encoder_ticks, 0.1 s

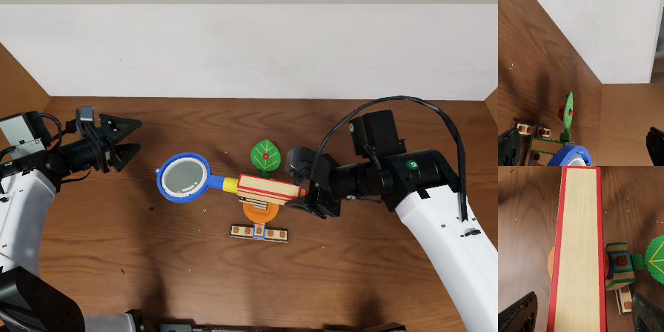R joints 14 82 78 -61 -42 -56, 282 -68 251, 15 72 -68, 98 -19 1, 59. L joints 25 90 72 -29 65 -35, 401 280 266, 66 -67 -33, 10 -35 93, 79. Camera 54 4 754, 49 3 -87, 3 -100 -2
2211,2983,2932,1356,1575,1409,59,2337,3073,2866,1713,2785,1645,79

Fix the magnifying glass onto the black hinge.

2225,2986,2920,1359,1599,1423,58,2345,3074,2838,1714,2805,1648,80
